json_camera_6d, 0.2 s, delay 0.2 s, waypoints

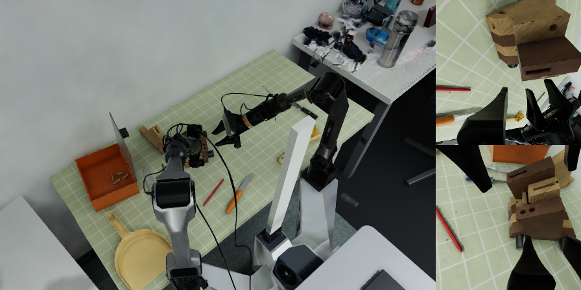R -3 -25 1330, -78 44 44, -26 -87 41, 42. L -61 2 1262, 28 -1 96, -7 -100 1, 90. Camera 1147, 0 -61 -79
{"right": {"position": [-0.003, -0.025, 1.330], "rotation": [-0.569, -0.208, -0.795, -0.258, -0.873, 0.413], "gripper": 0.042}, "left": {"position": [-0.061, 0.002, 1.262], "rotation": [-0.959, 0.066, 0.276, -0.067, -0.998, 0.006], "gripper": 0.090}}

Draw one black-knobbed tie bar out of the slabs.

{"right": {"position": [-0.002, 0.000, 1.359], "rotation": [-0.628, -0.264, -0.732, -0.286, -0.797, 0.533], "gripper": 0.042}, "left": {"position": [-0.061, -0.004, 1.278], "rotation": [-0.945, 0.188, 0.269, -0.192, -0.981, 0.012], "gripper": 0.090}}
